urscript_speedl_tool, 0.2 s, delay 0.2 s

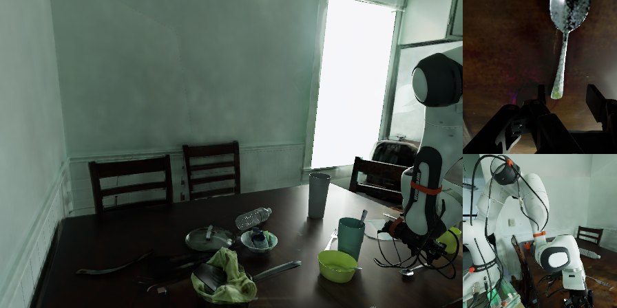R 652 532 857, 31 93 18, -45 -2 89, 48. Camera 573, 1 22 98, 100 -2 0

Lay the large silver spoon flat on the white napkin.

speedl(in_tool([0.000, 0.000, 0.000, 0.00, 0.00, 0.00]), a=5)
rq_move(116)
